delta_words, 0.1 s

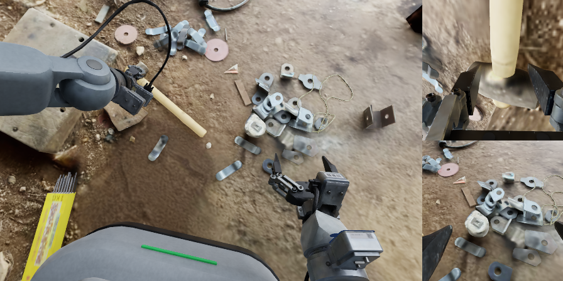R 190 491 58, 5 58 81, 100 0 -6, 101. L -224 672 313, 4 90 44, -60 37 -71, 49. Camera 708, 0 98 18, 100 0 0

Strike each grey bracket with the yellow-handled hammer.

L right 1 down 5 away 2 tipaway 0 close 1
